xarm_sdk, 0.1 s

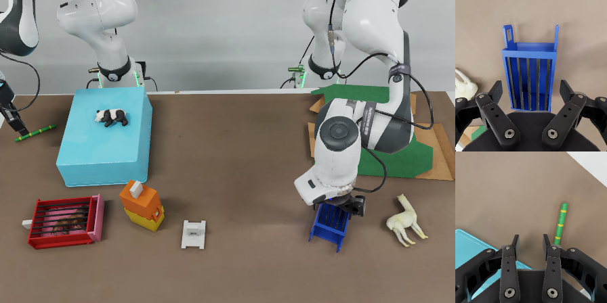R 377 -606 102, 5 5 -100, -82 -57 -7, 39. L 666 278 76, 0 23 -97, -44 -88 -21, 87. Camera 1052 -30 889, -59 4 -81, 4 100 2
right.set_servo_cartesian([377.4, -606.3, 101.7, -175.9, 0.9, -55.1])
right.set_gripper_position(378)
left.set_servo_cartesian([665.8, 278.0, 76.2, -168.0, 5.8, -25.3])
left.set_gripper_position(846)

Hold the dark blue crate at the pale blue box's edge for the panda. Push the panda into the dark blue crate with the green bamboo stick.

right.set_servo_cartesian([370.7, -643.9, 82.7, -177.8, 5.7, -57.7])
right.set_gripper_position(372)
left.set_servo_cartesian([666.0, 277.9, 76.0, -168.0, 5.8, -25.3])
left.set_gripper_position(850)
